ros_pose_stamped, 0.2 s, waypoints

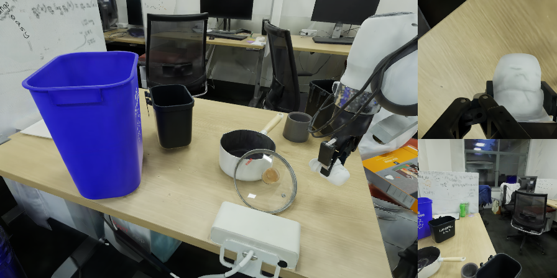R 423 -46 88, 1 0 -100, 11 99 0, 56. Camera 259 506 465, 64 -55 -53, -64 -77 2
pose: {position: {x: 0.4231, y: -0.0458, z: 0.0883}, orientation: {x: 0.053, y: 0.999, z: -0.002, w: 0.006}}
gripper: {position: 0.0558}

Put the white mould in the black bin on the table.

pose: {position: {x: 0.4375, y: -0.0775, z: 0.1184}, orientation: {x: -0.005, y: 1.000, z: 0.000, w: -0.003}}
gripper: {position: 0.0161}
